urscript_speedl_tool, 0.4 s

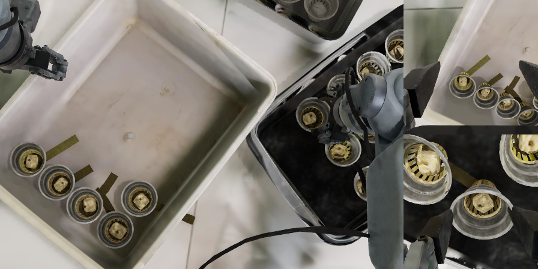R 202 1128 245, -22 96 16, -24 11 -97, 56. L -254 973 276, 0 100 4, 99 0 -15, 77. Camera 1189, 0 98 18, 100 0 0

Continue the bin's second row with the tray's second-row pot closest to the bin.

speedl(in_tool([-0.073, -0.018, -0.209, -0.01, -0.04, -0.07]), a=5) # right
rq_move(141) # right
speedl(in_tool([0.000, 0.000, 0.000, 0.00, 0.00, 0.00]), a=5) # left
rq_move(64) # left
